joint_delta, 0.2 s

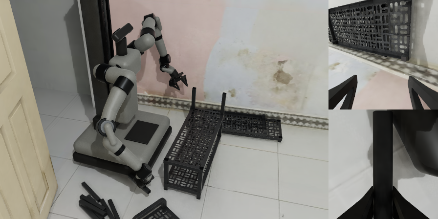R joints -3 57 -31 -80 -61 -61 -46, 188 -302 76, -38 22 -90, 46 89 2, 22. L joints -42 103 -97 -104 -13 -2 17, 202 459 284, 58 3 -81, -81 -3 -58, 66. Camera 732 -1462 1451, -27 78 -56, 94 33 0

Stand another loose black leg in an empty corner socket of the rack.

R480664453317579589501488 L500500500500500500500499
